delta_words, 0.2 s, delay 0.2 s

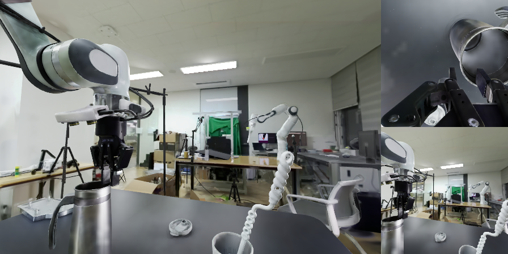R -209 109 410, 1 100 0, -90 1 43, 28. Camera 352, 0 -7 100, 100 0 0

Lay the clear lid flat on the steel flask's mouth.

R right 50 down 10 away 85 tipleft 1 close 2
